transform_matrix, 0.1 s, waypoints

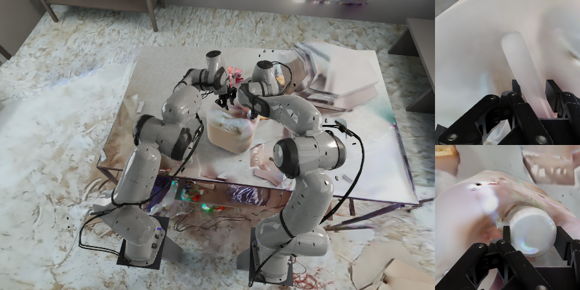R 637 -163 295, -2 0 -100, -100 -8 2, 55. L 684 -34 280, -8 -28 -96, 72 -68 14, 37. Camera -140 -33 1358, 47 3 -88, 11 -99 2
right matrix: 0.079 -0.997 -0.023 0.637 -0.997 -0.079 0.003 -0.163 -0.005 0.022 -1.000 0.295; gripper: 0.055
left matrix: 0.692 0.717 -0.082 0.684 0.674 -0.682 -0.283 -0.034 -0.258 0.140 -0.956 0.280; gripper: 0.037

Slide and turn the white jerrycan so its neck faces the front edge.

right matrix: -0.021 -0.997 -0.069 0.592 -1.000 0.022 -0.015 -0.172 0.016 0.068 -0.998 0.291; gripper: 0.014
left matrix: 0.757 0.639 -0.135 0.660 0.584 -0.755 -0.299 -0.066 -0.293 0.148 -0.945 0.273; gripper: 0.000
